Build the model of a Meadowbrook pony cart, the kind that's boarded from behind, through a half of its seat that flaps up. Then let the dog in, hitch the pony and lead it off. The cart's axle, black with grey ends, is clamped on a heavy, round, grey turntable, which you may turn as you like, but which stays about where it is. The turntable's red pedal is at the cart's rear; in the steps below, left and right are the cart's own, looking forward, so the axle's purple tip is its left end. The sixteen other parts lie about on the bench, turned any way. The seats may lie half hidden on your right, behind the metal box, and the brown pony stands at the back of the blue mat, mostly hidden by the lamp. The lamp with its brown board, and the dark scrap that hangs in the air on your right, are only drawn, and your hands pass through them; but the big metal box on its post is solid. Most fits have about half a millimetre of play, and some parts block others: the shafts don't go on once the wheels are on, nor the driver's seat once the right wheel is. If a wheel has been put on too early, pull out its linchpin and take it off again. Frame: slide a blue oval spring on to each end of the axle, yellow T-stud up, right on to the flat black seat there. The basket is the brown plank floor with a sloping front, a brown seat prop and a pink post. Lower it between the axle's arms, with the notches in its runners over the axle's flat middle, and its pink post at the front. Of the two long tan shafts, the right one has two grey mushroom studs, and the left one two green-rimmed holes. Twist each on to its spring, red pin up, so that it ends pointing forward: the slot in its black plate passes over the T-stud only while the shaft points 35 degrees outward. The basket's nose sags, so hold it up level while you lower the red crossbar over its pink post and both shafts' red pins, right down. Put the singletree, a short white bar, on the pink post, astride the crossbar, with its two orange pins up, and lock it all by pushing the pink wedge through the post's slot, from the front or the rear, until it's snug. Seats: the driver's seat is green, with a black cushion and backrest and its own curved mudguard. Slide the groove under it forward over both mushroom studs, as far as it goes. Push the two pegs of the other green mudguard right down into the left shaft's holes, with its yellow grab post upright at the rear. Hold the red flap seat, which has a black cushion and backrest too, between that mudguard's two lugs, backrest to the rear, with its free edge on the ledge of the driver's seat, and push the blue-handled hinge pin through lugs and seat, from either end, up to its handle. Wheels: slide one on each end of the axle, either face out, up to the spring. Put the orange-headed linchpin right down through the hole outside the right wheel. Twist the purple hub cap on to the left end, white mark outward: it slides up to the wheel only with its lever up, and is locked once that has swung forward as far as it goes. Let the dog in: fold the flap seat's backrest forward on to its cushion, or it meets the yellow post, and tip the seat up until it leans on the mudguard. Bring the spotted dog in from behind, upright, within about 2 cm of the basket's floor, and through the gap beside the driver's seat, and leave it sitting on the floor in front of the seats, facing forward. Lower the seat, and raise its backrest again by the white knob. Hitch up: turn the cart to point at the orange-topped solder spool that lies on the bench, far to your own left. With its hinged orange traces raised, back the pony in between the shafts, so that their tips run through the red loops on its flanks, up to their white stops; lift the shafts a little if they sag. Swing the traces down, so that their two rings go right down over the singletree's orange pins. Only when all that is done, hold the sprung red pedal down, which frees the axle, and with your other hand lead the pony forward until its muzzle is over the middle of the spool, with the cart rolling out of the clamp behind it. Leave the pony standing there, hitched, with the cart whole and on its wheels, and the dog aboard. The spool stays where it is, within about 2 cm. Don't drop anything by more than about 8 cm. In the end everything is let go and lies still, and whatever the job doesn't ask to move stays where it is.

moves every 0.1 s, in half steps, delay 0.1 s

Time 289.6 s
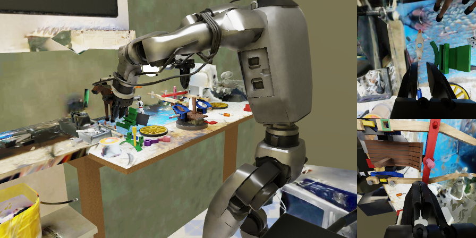C517 R508548499502600495436505577000e544486503 L454565462468588536575500567015e491508414

R479478530512506513500
R482482525510504510500
R488488518509502508500
R491490514507502506500
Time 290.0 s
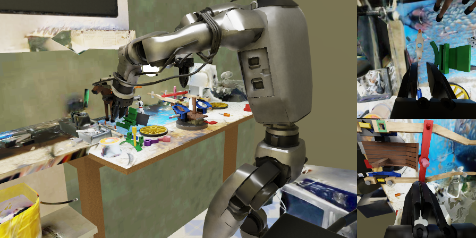C517 R507547500500600496437503577000e544485503 L454565462468588536575500567015e491508414

R493492513507502506500
R494494511505502503500
R496494509
R496494511503502503500
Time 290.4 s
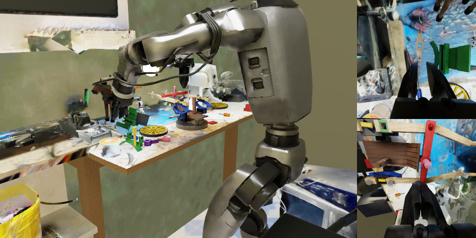C517 R507547499501600496436504577000e544486503 L454565462468588536575500567015e491508414

R495494513503504505500
R492492517505504505500
R490492516507504506500
R490490518507504508500
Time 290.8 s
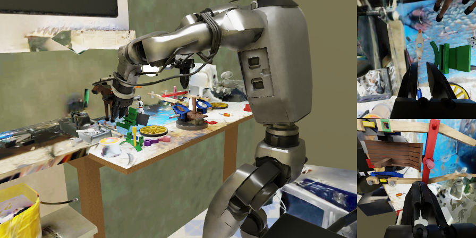C517 R508548499502600495436505576000e544486503 L454565462468588536575500567015e491508414

R490490516507504506500
R490490516507504506500
R490490516507504506500
R490488518507504508500
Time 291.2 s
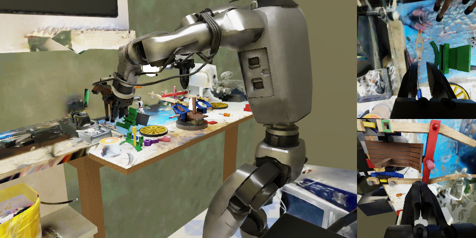C517 R508548499502600495435505576000e544486503 L454565462468588536575500567015e491508414

R490488518507504508500
R490488518507504508500
R490490518507504506500
R490490516507504506500
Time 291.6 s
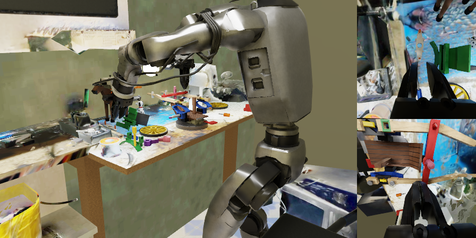C517 R508548499502600495436505576000e544486503 L454565462468588536575500567015e491508414

R490490518507504506500
R486484526508506510500
R483478533512506513500
R483480531512506513500
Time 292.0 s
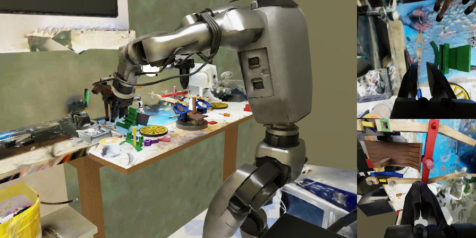C517 R507548500501600496437504577000e544486503 L454565462468588536575500567015e491508414

R485482523510504510500
R488486516507504508500
R491490512505502505500
R492490510505502505500
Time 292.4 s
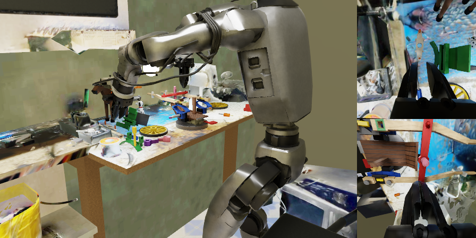C517 R507547500500600497436503577000e545486504 L454565462468588536575500567015e491508414

R494492509503502503500
R494494507
R494494507503502503500
R493494513505502505500
R493492513505502505500
